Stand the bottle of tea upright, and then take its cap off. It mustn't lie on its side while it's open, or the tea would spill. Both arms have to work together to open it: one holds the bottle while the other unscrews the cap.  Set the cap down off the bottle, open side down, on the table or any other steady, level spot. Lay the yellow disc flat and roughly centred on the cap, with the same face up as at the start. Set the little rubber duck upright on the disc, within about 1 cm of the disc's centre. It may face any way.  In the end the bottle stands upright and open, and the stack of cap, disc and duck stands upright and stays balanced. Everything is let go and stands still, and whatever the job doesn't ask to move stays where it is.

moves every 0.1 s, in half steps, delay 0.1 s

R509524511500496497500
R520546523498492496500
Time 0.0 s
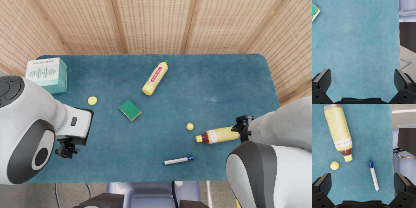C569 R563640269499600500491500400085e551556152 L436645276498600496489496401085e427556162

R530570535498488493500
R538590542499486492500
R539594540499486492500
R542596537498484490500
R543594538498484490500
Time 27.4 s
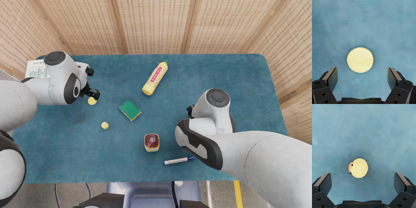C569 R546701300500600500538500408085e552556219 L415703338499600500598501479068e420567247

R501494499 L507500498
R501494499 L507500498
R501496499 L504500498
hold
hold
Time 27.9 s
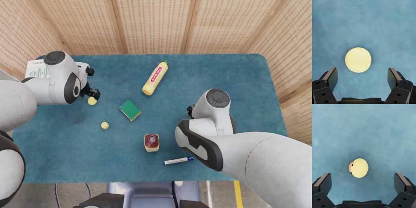C569 R546701300500600500538500408085e552556219 L416703338500600500598500479068e420567247

hold
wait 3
R496524504499516501500 L493526505
R492548512499530501500 L486552509
R491566513499536501500 L485566511
R490580515500536500500 L485572516
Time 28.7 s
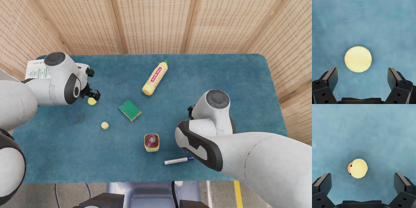C569 R546703299500600500529500404085e552557221 L416707337501600498598499480068e420568249

R491578516500526500500 L488562519
R494568519500516500500 L491550519
R496548520500508500500 L493532520
R497530524 L491516519504502504500
R497518524501502501490 L493508517504502504500
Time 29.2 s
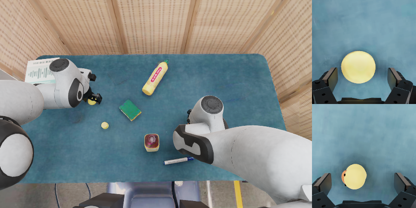C569 R545713299501600499519499402084e551561228 L415715337502600498598498480068e418573253

R496512523501502501490 L491502516504502504500
R496512520501502501493 L492502515504502504500
R497512519 L491504513504502504500
R497512516 L494504510
R498510511 L496506507
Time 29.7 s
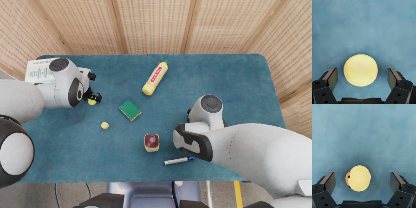C569 R545713301501600500518500402075e551562230 L414715339501600499598499480068e418573254

R498508506 L500504506
R497504503 L503502503
hold
R499496499
R499496499500498500487
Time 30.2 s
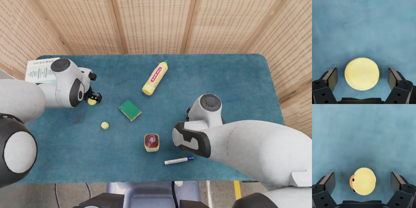C569 R545715302500600500517500402074e550563231 L414716339500600500598500478068e419574255

R498496496500498500487
R498496496500498500489
R500496497
R500496497
R500496497
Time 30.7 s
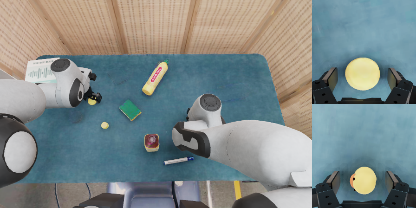C569 R544715302500600500518500402062e550563231 L414716339500600500598500479068e419574255

R500496497
R501496496
R503496497
R503496497
R501496496
R501498496500500500488 L500498500500500500492
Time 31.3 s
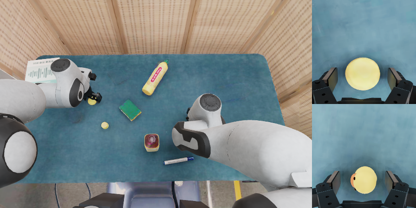C569 R544714302500600500518500402062e550563231 L414716339500600500598500479068e419574255

R502500494499500501488 L500498500500500500492
R502500494499500501491 L500498500500500500495
R501500496
hold
hold
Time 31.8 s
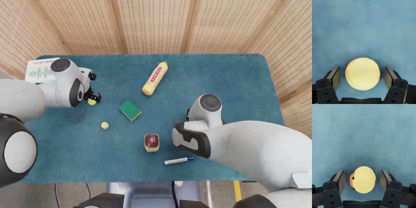C569 R544714301500600500518500402050e550562231 L414716339500600500598500479060e419574255

hold
hold
hold
hold
R500500500500500500460 L500498500500500500460
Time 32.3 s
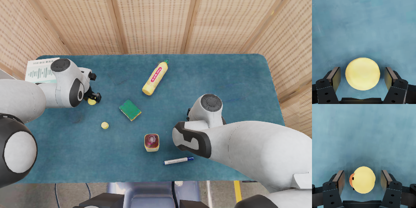C569 R545714301500600500518500402050e551562231 L414716339500600500598500479060e419574255

R500500500500500500460 L501498499500500500460
R500500500500500500460 L500500497500500500460
R500500500500500500461 L500500497500500500460
R500500500500500500469 L500502497500500500460
R500500500499500499470 L500502497500500500460
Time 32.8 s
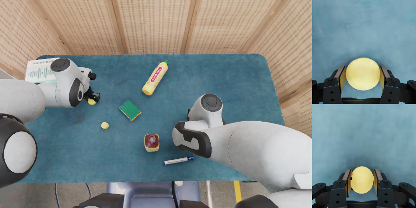C569 R545714301500600500518500402030e551562231 L414715339500600500598500479045e419574254

R500500500499500499470 L500502497500500500460
hold
hold
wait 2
R490482505 L501474496
R479464508501498499490 L501448496
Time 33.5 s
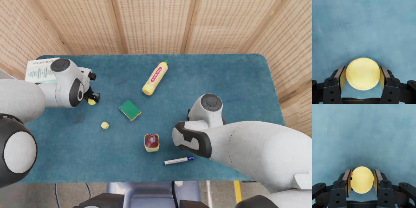C569 R545714301500600499518499402030e550562230 L414716339500600500598500479045e419572253

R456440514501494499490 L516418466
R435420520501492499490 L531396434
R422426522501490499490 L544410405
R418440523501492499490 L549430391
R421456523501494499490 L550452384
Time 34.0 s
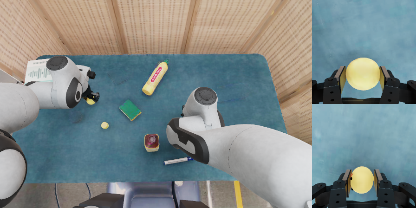C569 R534702303499600500524500403030e549558224 L418703333499600502598502478040e421565245

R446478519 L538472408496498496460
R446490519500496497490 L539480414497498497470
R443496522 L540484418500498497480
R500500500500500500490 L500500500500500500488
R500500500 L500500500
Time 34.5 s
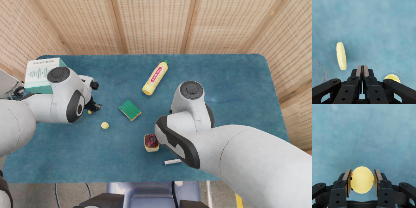C569 R523697305499600500529500404030e547557221 L424700318499600499598501478001e425558235

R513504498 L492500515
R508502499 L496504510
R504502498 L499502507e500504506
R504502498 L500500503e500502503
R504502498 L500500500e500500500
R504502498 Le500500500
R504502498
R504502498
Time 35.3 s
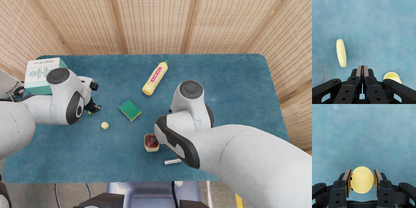C569 R525698305499600500528500404030e547557221 L423700318499600499598501479001e425558234

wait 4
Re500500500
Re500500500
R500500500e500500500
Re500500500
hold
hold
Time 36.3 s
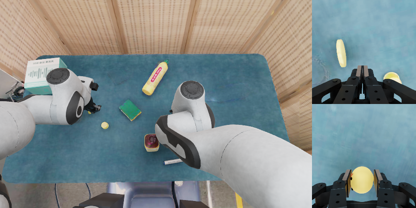C569 R525698305499600499527500404030e547557221 L423700318499600499598501478001e425558234

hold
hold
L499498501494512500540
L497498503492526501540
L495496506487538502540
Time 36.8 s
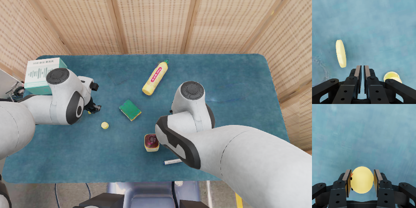C569 R525698305499600500527500404030e547557221 L423700318499600498596501471019e425558234

L492496509483544504540
L491496513483548507540
L491498516482552508536
L491502516482552511527
L491504516481552513518
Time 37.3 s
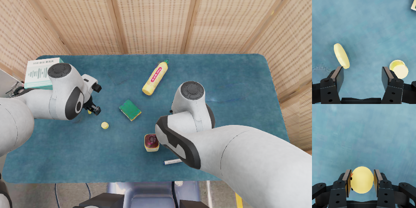C569 R525698305499600500527500404030e547557221 L422698318494600492582501443066e425558235

L490504518482552514508
L490504518482552514500
L488504519484552515500
L490504518484552515500
L491502519485552516500
